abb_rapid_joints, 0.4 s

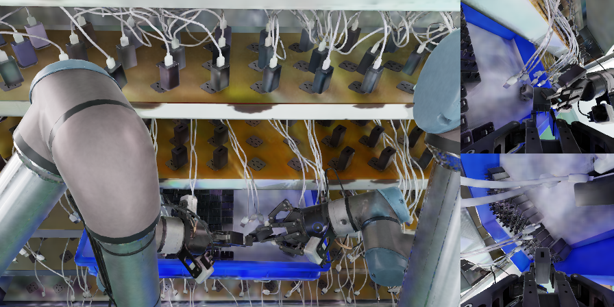R joints 82 -63 150 -176 -32 -143, 362 -87 -76, 11 85 -52, -64 -34 -69, 24. L joints 31 -42 137 -246 -105 -230, 337 -39 -72, 20 -85 -48, -40 -52 75, 24. Camera -110 6 661, 71 -2 -70, -1 -100 1
T_ROB_R: MoveAbsJ [82.2,-63.4,149.7,-176.5,-31.8,-143.4], vmax, fine, tool0;
T_ROB_R: g_MoveTo 24.3;
T_ROB_L: MoveAbsJ [30.9,-42.0,137.5,-246.2,-105.2,-230.0], vmax, fine, tool0;
T_ROB_L: g_MoveTo 23.9;

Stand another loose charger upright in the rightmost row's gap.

T_ROB_R: g_MoveTo 0.0;
T_ROB_L: MoveAbsJ [29.6,-40.9,137.0,-247.3,-103.1,-230.1], vmax, fine, tool0;
T_ROB_L: g_MoveTo 24.0;
